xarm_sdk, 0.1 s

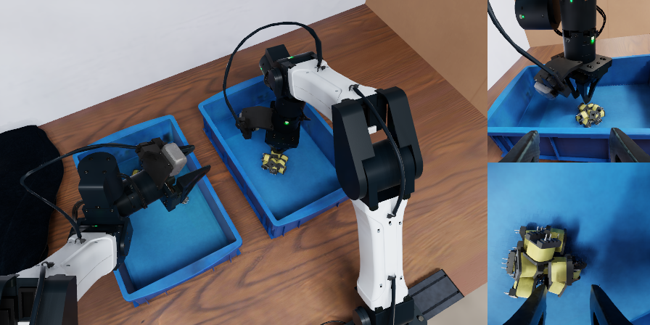R 420 -299 66, 9 5 -99, 82 -57 5, 25. L 388 -97 191, 18 -97 -14, -97 -16 -16, 46. Camera -16 12 834, 47 -24 -85, -46 -89 0
right.set_servo_cartesian([420.1, -298.8, 65.5, 177.3, -5.2, 55.7])
right.set_gripper_position(231)
left.set_servo_cartesian([387.8, -97.1, 191.4, -130.7, -77.9, -129.3])
left.set_gripper_position(422)

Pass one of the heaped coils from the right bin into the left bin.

right.set_servo_cartesian([414.7, -300.1, 38.5, 180.6, -5.3, 54.9])
right.set_gripper_position(225)
left.set_servo_cartesian([387.9, -97.1, 191.3, -130.9, -77.9, -128.9])
